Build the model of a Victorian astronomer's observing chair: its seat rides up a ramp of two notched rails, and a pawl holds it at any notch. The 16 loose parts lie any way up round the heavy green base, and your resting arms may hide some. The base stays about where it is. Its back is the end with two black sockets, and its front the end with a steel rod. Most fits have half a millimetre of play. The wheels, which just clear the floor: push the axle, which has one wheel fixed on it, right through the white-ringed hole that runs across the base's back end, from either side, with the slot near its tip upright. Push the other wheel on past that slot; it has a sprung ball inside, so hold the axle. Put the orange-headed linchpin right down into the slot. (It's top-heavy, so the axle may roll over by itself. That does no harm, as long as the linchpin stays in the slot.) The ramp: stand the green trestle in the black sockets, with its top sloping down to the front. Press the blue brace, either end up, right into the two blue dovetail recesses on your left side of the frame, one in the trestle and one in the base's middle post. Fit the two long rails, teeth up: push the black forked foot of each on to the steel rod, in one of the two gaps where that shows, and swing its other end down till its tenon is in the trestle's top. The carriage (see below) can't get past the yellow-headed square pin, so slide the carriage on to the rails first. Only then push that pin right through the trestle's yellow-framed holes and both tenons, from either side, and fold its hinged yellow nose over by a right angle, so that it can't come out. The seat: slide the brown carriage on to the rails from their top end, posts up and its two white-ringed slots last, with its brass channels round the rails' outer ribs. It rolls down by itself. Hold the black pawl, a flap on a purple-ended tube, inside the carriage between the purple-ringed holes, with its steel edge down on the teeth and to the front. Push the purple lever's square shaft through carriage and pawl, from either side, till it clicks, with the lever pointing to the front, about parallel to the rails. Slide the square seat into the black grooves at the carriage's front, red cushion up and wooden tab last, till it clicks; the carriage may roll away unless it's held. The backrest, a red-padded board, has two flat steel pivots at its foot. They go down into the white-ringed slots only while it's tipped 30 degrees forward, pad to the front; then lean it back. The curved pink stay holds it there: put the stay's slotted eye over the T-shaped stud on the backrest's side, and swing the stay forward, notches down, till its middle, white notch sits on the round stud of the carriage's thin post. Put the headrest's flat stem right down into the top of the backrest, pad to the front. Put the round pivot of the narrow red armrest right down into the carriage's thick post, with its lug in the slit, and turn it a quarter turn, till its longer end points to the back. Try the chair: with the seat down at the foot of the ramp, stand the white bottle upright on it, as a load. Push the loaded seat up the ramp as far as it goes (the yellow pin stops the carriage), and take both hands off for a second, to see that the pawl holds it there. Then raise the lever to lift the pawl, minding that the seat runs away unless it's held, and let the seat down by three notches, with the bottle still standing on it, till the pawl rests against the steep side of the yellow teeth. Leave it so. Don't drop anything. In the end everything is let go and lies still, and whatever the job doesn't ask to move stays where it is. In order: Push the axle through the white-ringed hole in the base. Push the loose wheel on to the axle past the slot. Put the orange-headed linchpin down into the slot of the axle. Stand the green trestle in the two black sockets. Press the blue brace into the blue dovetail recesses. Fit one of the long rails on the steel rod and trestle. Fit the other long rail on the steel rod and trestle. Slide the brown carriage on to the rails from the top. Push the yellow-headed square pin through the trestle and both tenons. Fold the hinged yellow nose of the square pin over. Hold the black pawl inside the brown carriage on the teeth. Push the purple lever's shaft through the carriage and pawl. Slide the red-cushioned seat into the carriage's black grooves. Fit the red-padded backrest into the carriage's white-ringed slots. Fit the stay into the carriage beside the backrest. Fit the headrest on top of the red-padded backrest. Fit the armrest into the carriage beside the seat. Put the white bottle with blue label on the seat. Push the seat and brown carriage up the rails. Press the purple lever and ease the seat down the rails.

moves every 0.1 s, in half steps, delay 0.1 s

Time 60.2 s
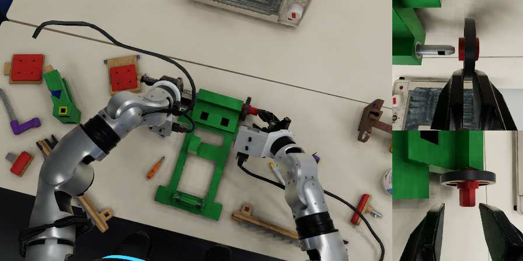C575 R529694310468561572522431568032e550661232 L488690328520577561404501529008e445651272

R501494504 L495496505
R501496504 L495498505
R501496504 L497496505
R500496502 L497496505
L497498505
R500496502 L497498505
R502496502 L497496505
R502498502 L498496502
L498496502
L498496502
L498496502
L499496504
R496506511502502500495 L499498504
R494512520500502500495 L497498503
